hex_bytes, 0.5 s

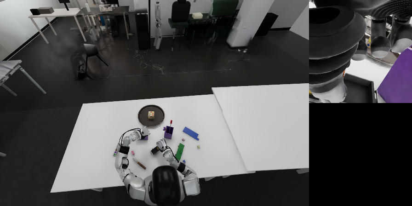R 36 1006 383, 11 94 32, 58 20 -79, 29, tips -7 -80 131, -8 -122 131, 4 -79 86, 19 -84 84, 33 -87 74. L -91 929 437, -14 97 21, 82 0 57, 24, tips -11 78 134, -13 115 134, -1 79 85, 14 83 83, 28 83 77. Camera 1062, -1 77 64, 100 2 0

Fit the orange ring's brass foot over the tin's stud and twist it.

83E7F08277FF4CD7F1BDA800800800800800800800800800800800800800800800800800800800800800ABD7FC7F4805800800800800800800800800800800800800
